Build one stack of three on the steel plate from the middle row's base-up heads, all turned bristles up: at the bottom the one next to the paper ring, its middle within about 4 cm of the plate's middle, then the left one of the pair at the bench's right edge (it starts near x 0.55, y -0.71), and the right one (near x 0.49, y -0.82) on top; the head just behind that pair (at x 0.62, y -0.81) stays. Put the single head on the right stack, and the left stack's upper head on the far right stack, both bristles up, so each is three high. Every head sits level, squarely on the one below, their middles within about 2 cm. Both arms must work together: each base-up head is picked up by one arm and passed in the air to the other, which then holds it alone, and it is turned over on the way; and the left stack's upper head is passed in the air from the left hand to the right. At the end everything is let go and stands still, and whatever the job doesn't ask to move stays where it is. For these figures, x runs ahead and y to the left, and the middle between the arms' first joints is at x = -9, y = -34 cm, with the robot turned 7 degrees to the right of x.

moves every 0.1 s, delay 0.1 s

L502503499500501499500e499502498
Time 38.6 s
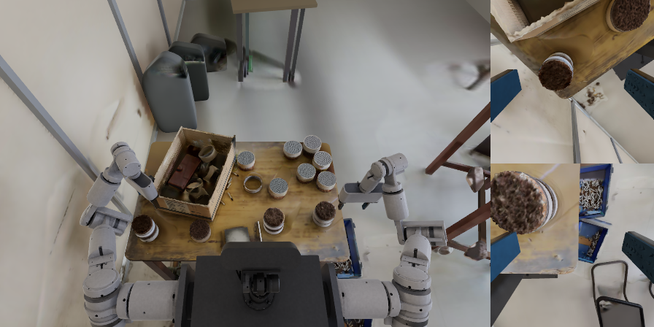C556 R620790386502600503600498501094e649751341 L406768383501600494578496437094e373732348

R498502498 L504513497499503495500e494508493
R498502498 L511525494498507491500e489515486
L516533490497510487500e485520480
L521538487498511483500e482523474
L523539485499511481500e479525468
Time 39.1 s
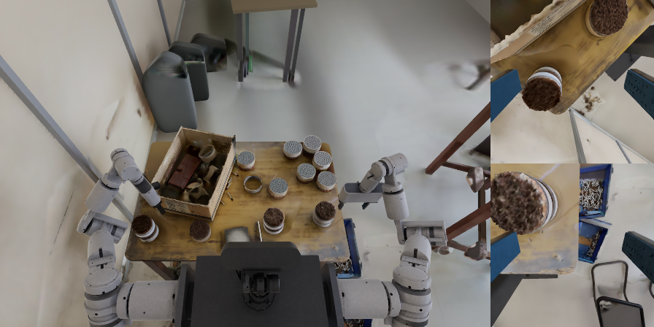C556 R620790386502600503600498501094e649751341 L414779381517598491566482427094e369738342

L524538483501511480500e478523465
L523535483503510479500e477521461
L520531484505508480500e478517460
L516526487506506482500e479512462
L512522489507504485500e482508465
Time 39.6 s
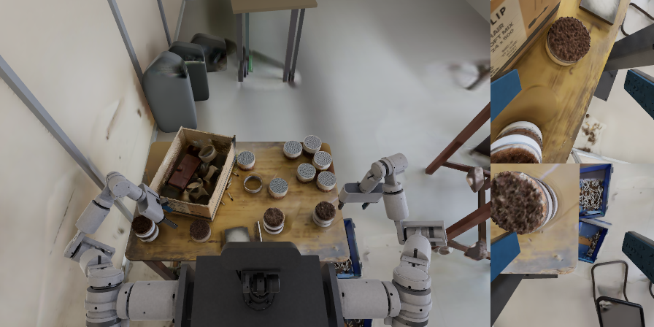C556 R620790386502600503600498501094e649751341 L428795373551585490538467413094e358748324

L508517492507502488500e484505469
L504513494506501491500e487502474
L500510496505500494500e490500480
L498507498503500497500e494500487
L497504499e498500495
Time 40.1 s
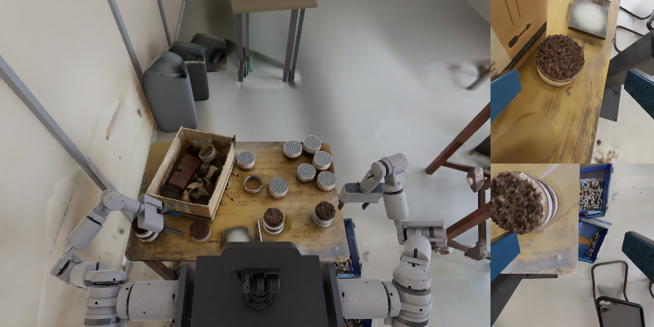C556 R620790386502600503600498501094e649751341 L432802370566575497528472408094e352750310

L497502499
L497502500
L497502500
L497502500
L498501500
hold
L502504501502500499500e499501497
L509513503507501496500e499505491
L516523504512503493500e500509484
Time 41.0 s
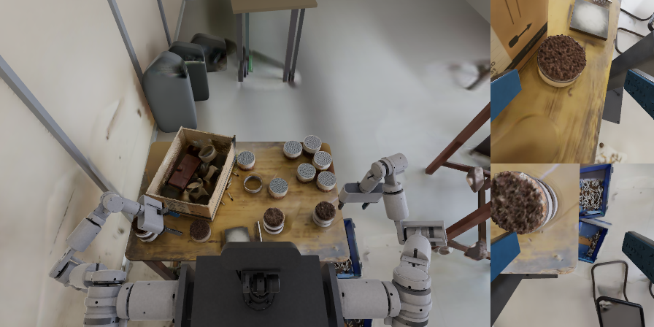C556 R620790386502600503600498501094e649751341 L433804371568573500527475407094e351751308

L518529504515503493500e500510481
L515531504516502494500e499509479
L510527502514501496500e499508481
L505517500508500498500e500505487
L502507499503500499500e500502495
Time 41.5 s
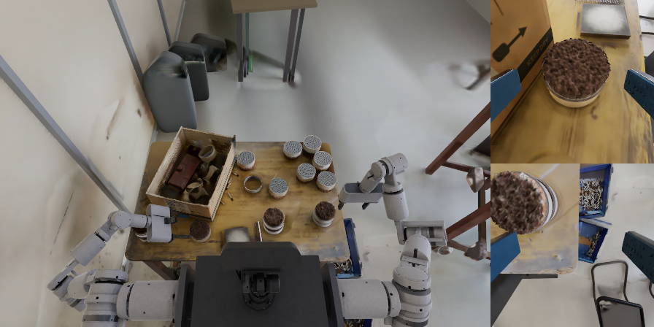C556 R620790386502600503600498501094e649751341 L440817373575564515522498402094e351755299

hold
hold
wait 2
R498501502500499500500e499500500
R492505507502496502500e498502499
R483511514504493504500e496505498
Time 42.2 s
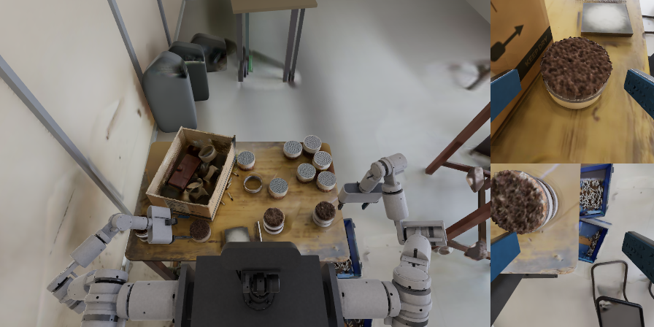C556 R620790386502600503600498501094e649751341 L441818373575564517522500402094e351756298

R475516519505490506500e493508498
R468519523506487507500e491509497
R461522527508486508500e490511496
R456524529510484508500e489512495
R452524529511483508500e488513494
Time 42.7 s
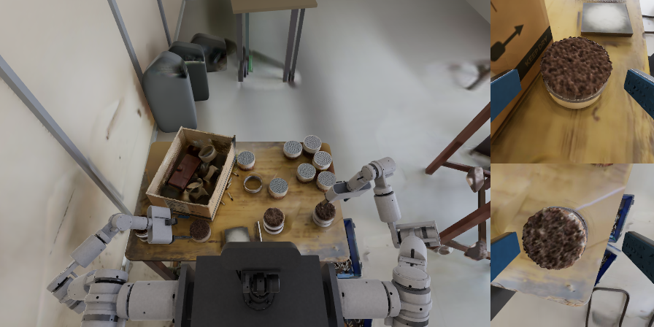C556 R605799397490599513597507522094e646755340 L440818373575564517522500402094e351756298

R450523529512484509500e487514494
R449522527513484509500e487514492
R449520525514485508500e487514492
R451517523514487507500e486513492
R455515521514488506500e487512492
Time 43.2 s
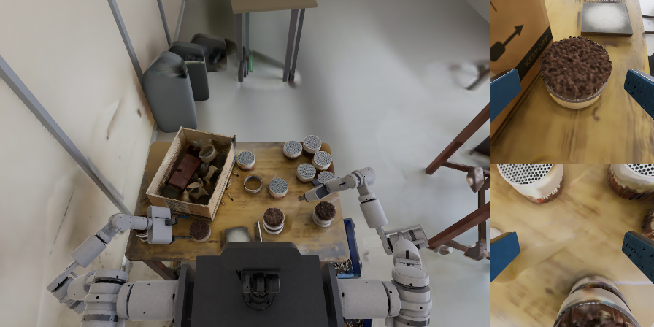C556 R576811414467589531582511556094e638762336 L440818373575564517522500402094e351756298

R459512518514489505500e488511492
R464510514513491504500e489510492
R469508511511493504500e491508493
R476506508509495503500e492506495
R483504506507496502500e494505496
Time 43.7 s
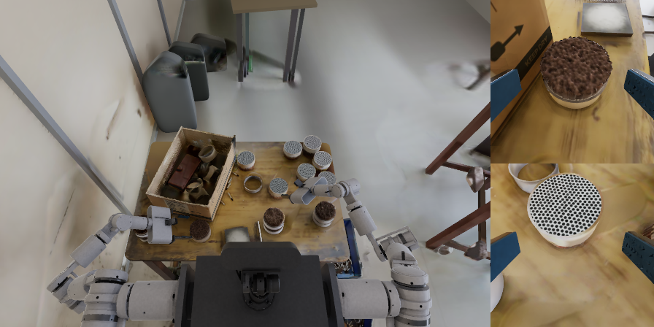C556 R558817421454578543571503571094e633767332 L440818373575564517522500402094e351756298

R490502504504498501500e496502498
R496501501e498500500
hold
hold
hold
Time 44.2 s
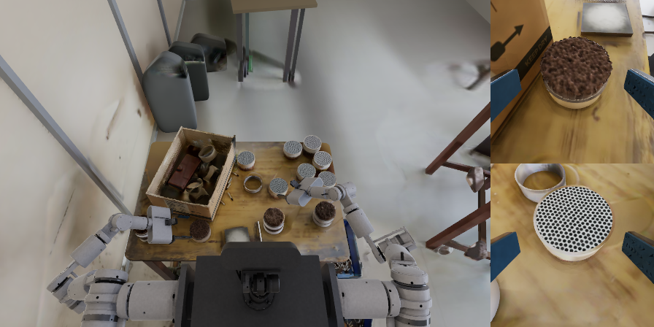C556 R553818423451574546568499574094e632769331 L440818373575564517522500402094e351756298

hold
R502499499 L498502498
R503498497 L496504495
R502504499 L498509496
R499510500 L501512499
R499512501 L502512501
R499511501 L502511501
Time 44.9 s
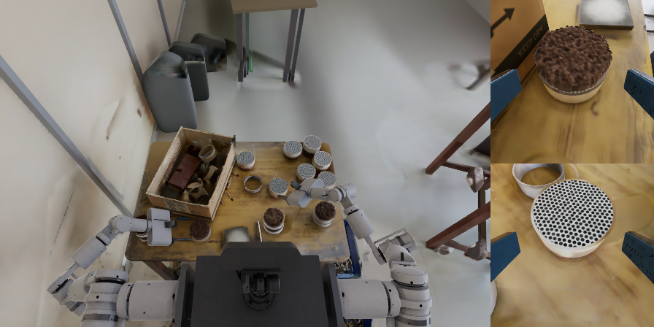C556 R554819422451574546568500573094e632769330 L439821372575564517522500402094e351757297

R499509501 L502509500
R499509501 L502508500
R499508501 L502508500
R499505500 L501505500
R497502501 L503503501
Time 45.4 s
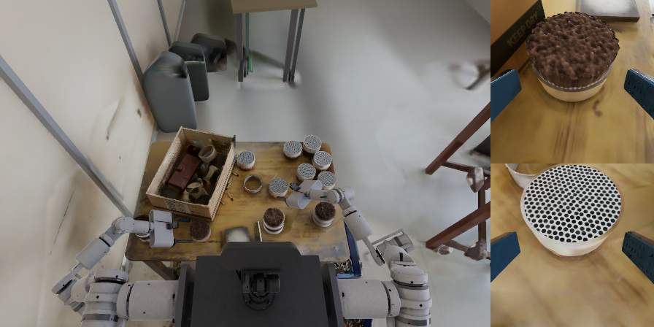C556 R553825423451574546568499573094e630770329 L440826372575564517522500402094e354759297

R496502503 L505502501e500498504
R496502504 L505502501e499498504
R496502504 L504502501
R497502503 L504502501
R497502502 L504502501
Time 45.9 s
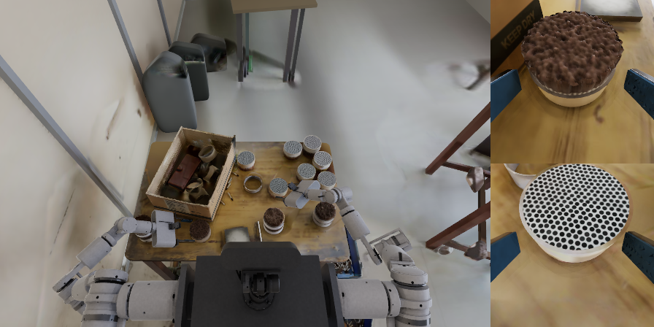C556 R551826424451574546568500573094e628770330 L442828372575564517522500402094e354759298

R497501502 L504502501
R498501503 L503501501
R498501502 L502501501
R498501502 L502501500
R498501502 L503501500
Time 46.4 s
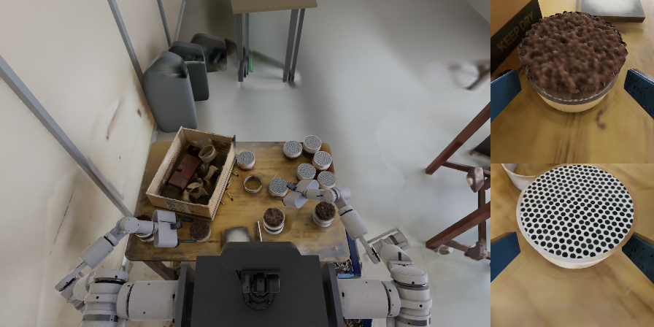C556 R550827425451574546568500573094e627770331 L444828372575564517522500402094e355760299

R498501501 L503501501
R498501501 L502501501
R499501502 L502501500
R499500502 L502501500
R498500502 L502501501
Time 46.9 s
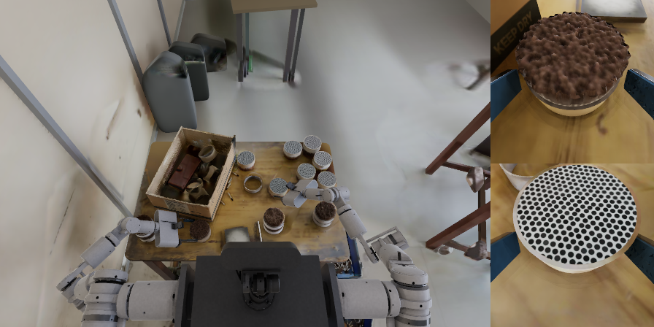C556 R549828426451574546568500573094e625770331 L445829373575564517522500402094e356761300

R498501502 L503501501e498497504
R498501501 L503501500e498497504
R498501501 L501501500
R499500502 L501501501
R500500501
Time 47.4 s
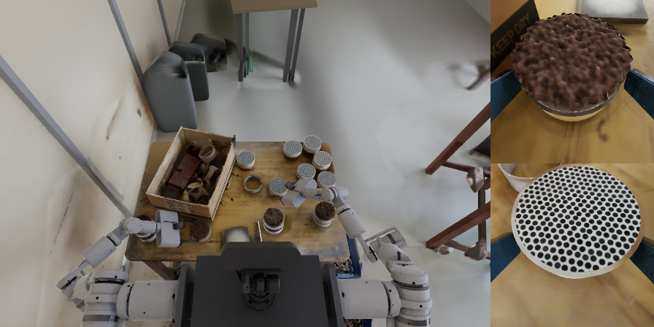C556 R549828426451574546568500573094e624770332 L446830373575564517522500402094e356761301

hold
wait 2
R500500500500500499495 L500500499500500500495
R500500500500500500495 L501500500500500500495
R500500500500500500492 L500500500500500500492
R500500500500500500492 L500500500500500500492
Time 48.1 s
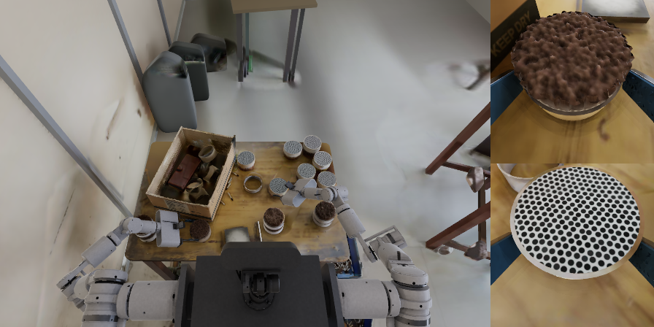C556 R548828427451574546568499574090e624770332 L446830373575564517522500402090e356761301

R499500500500500500492 L500500500500500500492
R500500500500500500492 L500500500500500500492
R500500500500500500495 L500500500500500500495
R500500500500500500495 L500500500500500500495
R500500500500500500506 L500500500500500500506
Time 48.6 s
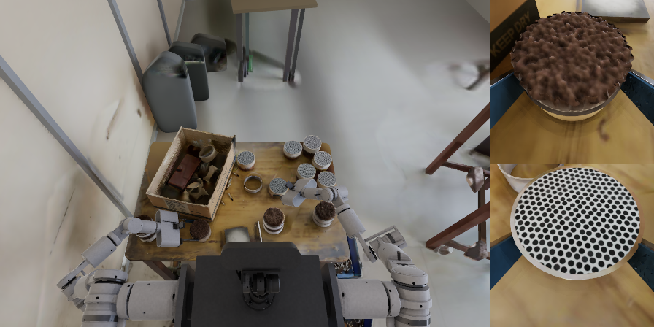C556 R548828427451574546568500574086e624770332 L446830373575564517522500402088e356761301

hold
hold
hold
R500498500 L500498500
R500496500 L500496500
R500492500 L500492500
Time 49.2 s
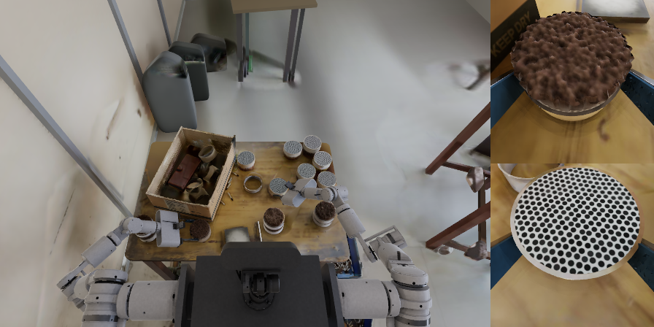C556 R548828427451574546568500574086e624770332 L446830373575564517522500402088e356761301

R500488500 L500488500
R500481501 L500481500
R500475501 L500475500
R506479501 L505480494500506501500
R512485501 L511486489500512500500
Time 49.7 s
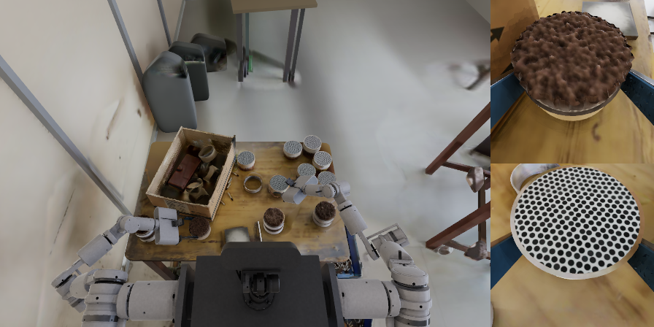C556 R549819426451574546568500574086e626768334 L447821373575564516520500402088e353757302

R514488501 L513488487500513500500
R514488501 L513487487500513500500
R511491500 L511490490501511500500e502493518
R509493500 L509492493500508500500e501493515
R505496501 L505495497500504500500
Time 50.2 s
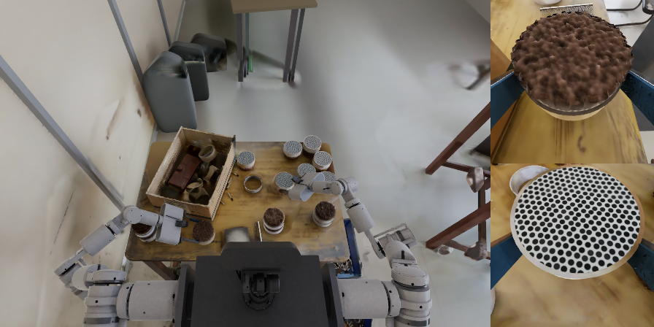C556 R555814427451574546568499574086e631766334 L453815366577564499498500400088e354754310

R502498501 L501498500
hold
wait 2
L506501497499501499500e504504502
L523504488497503499500e514512505
L545507477495506499500e527523510
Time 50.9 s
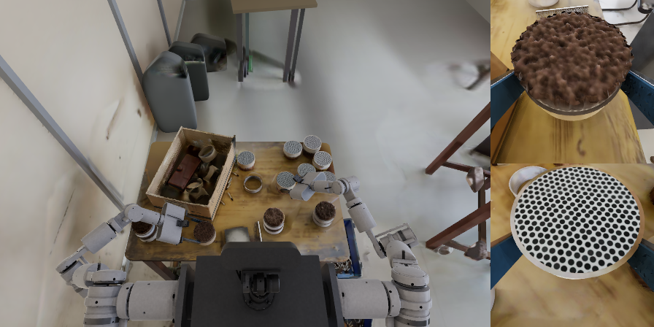C556 R556813427451575546568499574086e632766334 L456815365577564496496499400088e357755313

L564505469495509499500e541531514
L578499464495510499500e553534517
L587492461497511500500e564532519
L591482462499510500500e572528519
L590472466502509499500e576521517
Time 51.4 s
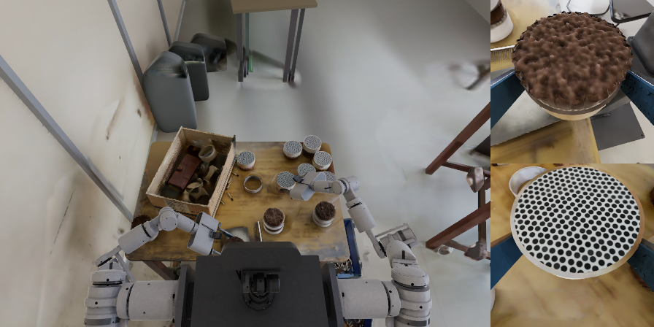C556 R556813427451574546568499574086e632766334 L489816349575563479481490402087e378769320

L584464470505507498500e575513514
L575459474506505498500e570506511
L562459480506503498500e561500509
L546465486505501498500e546497506
L527477492503501498500e527497503
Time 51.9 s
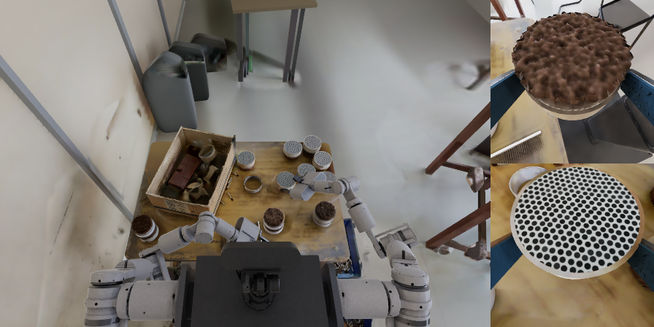C556 R556813427451574546568499574086e632766334 L532796333573563475470497405087e415775327

L510491497e510499501
L502498499
hold
hold
hold
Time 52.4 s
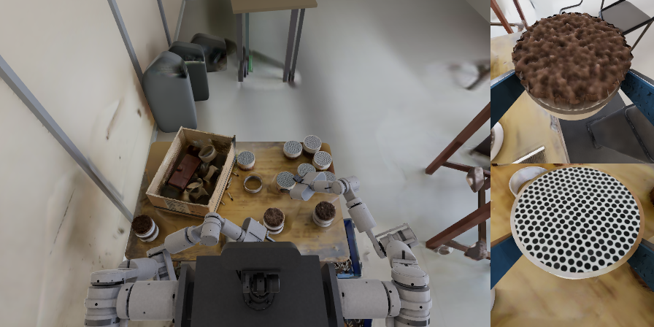C556 R556813427451574546568499574086e632766334 L537792331574563476469500405087e422774328

L502503516500494501500e500500500
L504509553500480502500e499499501
L502514591500467502500e498498502
L494513609501462501500e498498503
L487508599502467500500e499497503
L488503565502479500500e500498503
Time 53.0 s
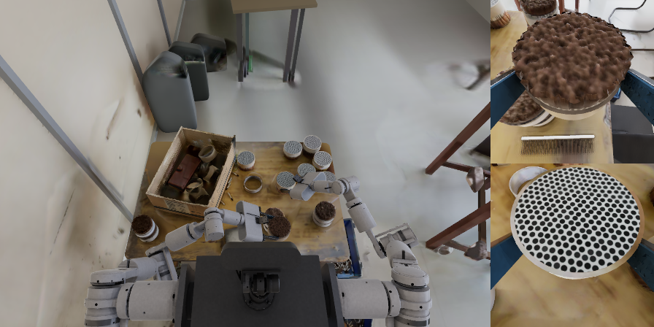C556 R556813427451574546568499574086e632766334 L536798370575565512517499401087e421774329

L494500525501492500500e500499501
L499500504
hold
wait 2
L500502500
L500504500
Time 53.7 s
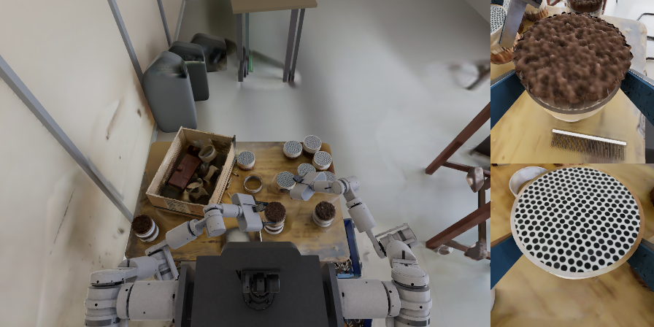C556 R556813427451574546568499573086e632766334 L533798381573565523530500404087e421773329

L500505501e507506490
L501504501e509507489
L501504499
L500504500
L500503501
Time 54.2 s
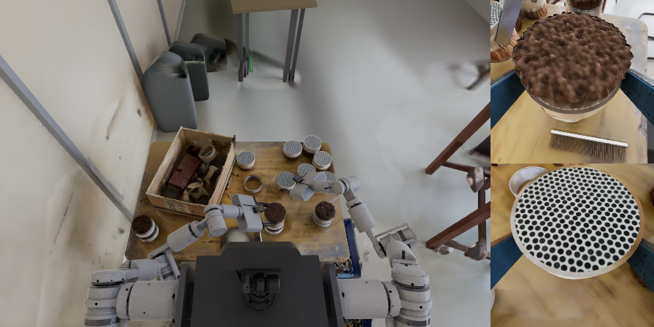C556 R556813427451574546568499573086e632766334 L533800381573565522529500404087e423775326

L500503501
L500503500e504504493
L500502500e505504493
L501502500
L500502500
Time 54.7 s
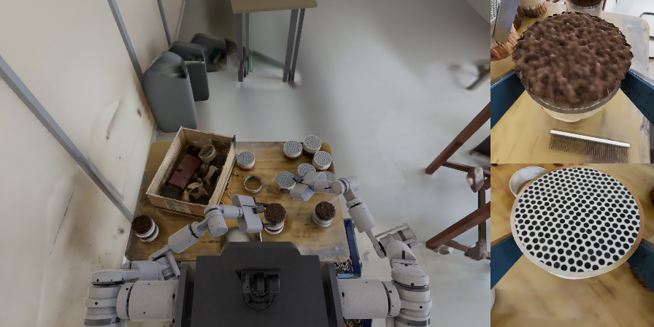C556 R556813427451574546568499573086e632766334 L533802382573565522529500404087e424776325

L500502500
L501502500
L500503501
L500502501
L500502500
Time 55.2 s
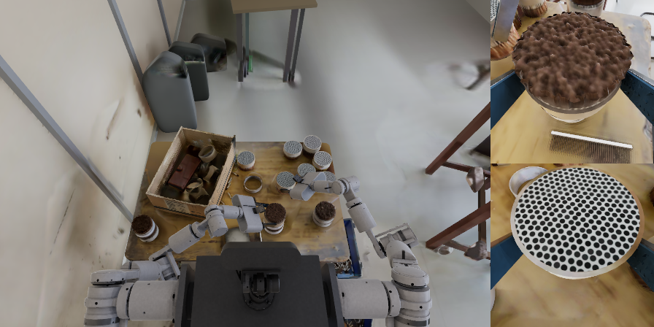C556 R556813427451574546568499573086e632766334 L533803382573565523529500404087e424776324

L500502500
hold
hold
hold
hold
L500501500500500500514
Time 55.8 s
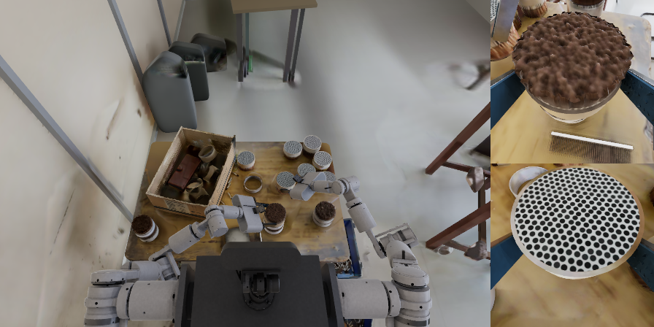C556 R556813427451574546568499573086e632766334 L534803382573564523529500404087e424776324

L500501500500500500507
hold
hold
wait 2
R500499500 L495502498
R500497500 L489504497
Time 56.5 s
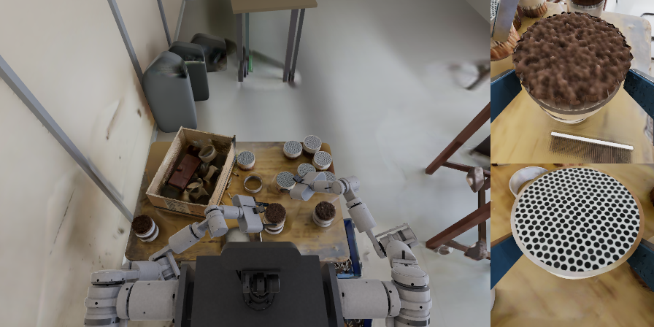C556 R556813427451574546568499574086e632766334 L533803382573564523529500404094e424776324

R499497500 L490504497
R500493500 L490497497
R500489500 L489491497
R500481500 L490479497e499500500
R500475500 L492467497e503496506
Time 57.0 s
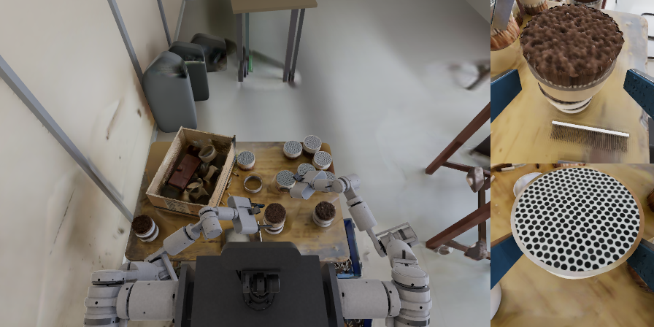C556 R556808427451574545568500573086e633764336 L528801380573564523529500404094e419777323

R500465491493502503500 L486464510506504500500
R499457480486504507500 L479467523513508500500
R498454477484504509500 L476468528514509501500
R497454477484504509500 L477468527514509501500
R497454476484504509500 L477467527514509501500
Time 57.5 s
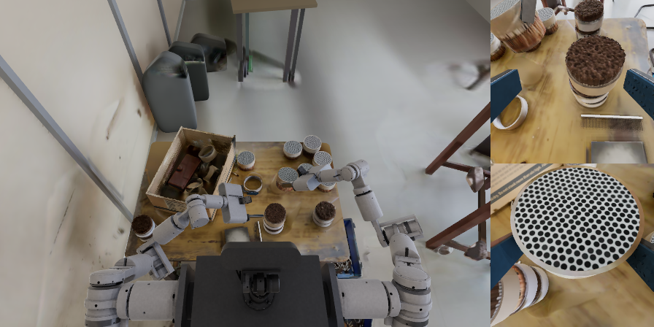C556 R555788419446577533571521567086e634757343 L519784388575561525518517403093e412770333

R497454476484504508500 L476467527514509501500
R498454477484504508500 L476467527514509501500
R498453477484504509500 L477467527514509501500
R498462481487503507500 L481473522511508500500
R498471486491502505500 L485479517508506500500
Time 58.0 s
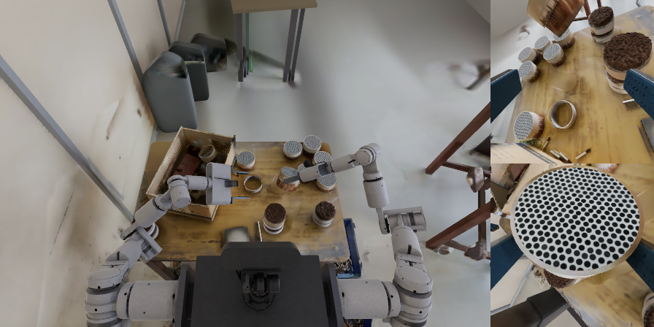C556 R554765406436575515571550550086e634748350 L507767401579556526501542409093e399759343

R499486493495501503500 L492490509504502500500
R500496498 L498497503
hold
hold
hold
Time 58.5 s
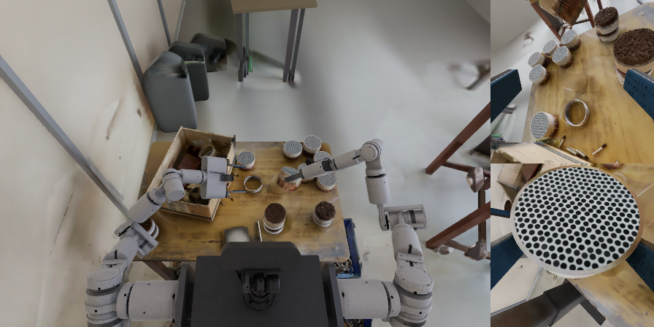C556 R554759403433574511569556545086e632746352 L504763405580554527498547412094e395755345

R496500500498502502500e496503500
R485498499490506508500e487509499
R471495498480510516500e474516497
R460492496470514522500e462522494
R455490495462515527500e454526490
R454490494456515529500e449526485
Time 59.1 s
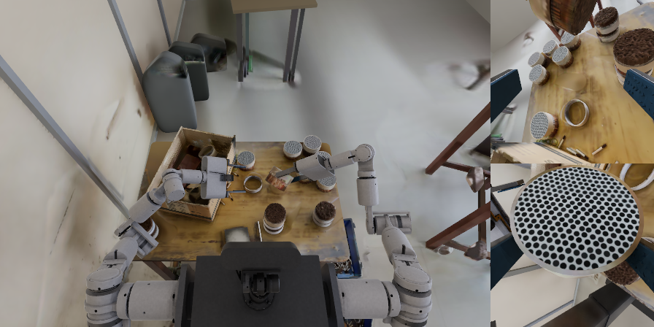C556 R541757403417556501556583508086e621753350 L504763405580554527498547412093e395755345

R457491494451513530500e447524481
R462492495450510529500e449520479
R468493495452507527500e453516478
R475495496458505524500e460512479
R482498497468502518500e470507483
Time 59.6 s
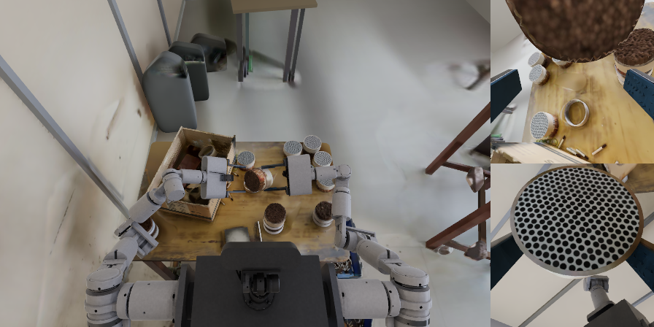C556 R521753400400504493508566426086e596763340 L504763405580554527498547412093e395755345

R490499498481500511500e482503491
R496499499493500504500e493501496
hold
hold
hold
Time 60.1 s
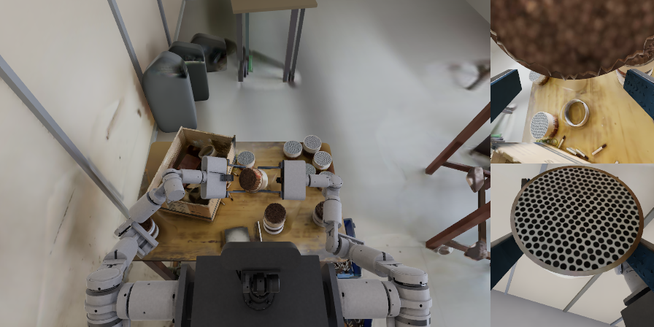C556 R517753399401489495499547412086e589765336 L504763405580554527498547412093e395755345

hold
L506494497
L512488493
L512487493
L509489494
L507492496
L505495497
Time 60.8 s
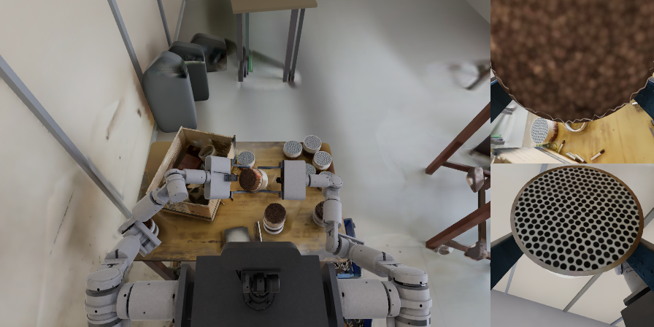C556 R517753399401489495499547412086e589765336 L508758402580554527498547412094e398754347

L503497498
Le497496502
Le496496502
hold
L500500500500500500495
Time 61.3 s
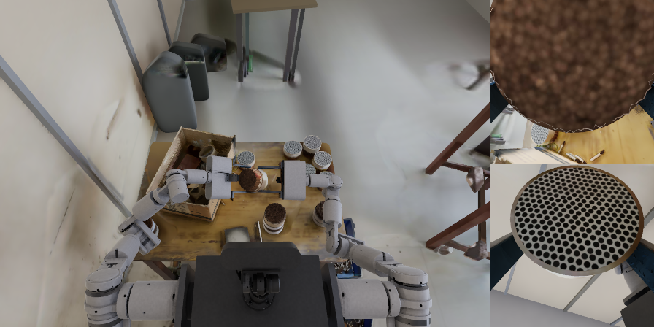C556 R517753399401489495499547412086e589765336 L509757402579555527498547412094e399752348

L500500500500501500495
L500500500500501500492
L500500500500500500495
L500501500500500500495
L500500500500500500506
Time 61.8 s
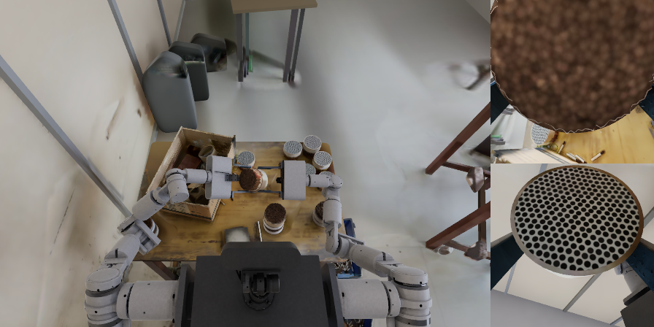C556 R517753399401489495499547412086e589765336 L509757402579555527498547412092e398752348

hold
hold
hold
R500500500500500500514
R500499500500500500509
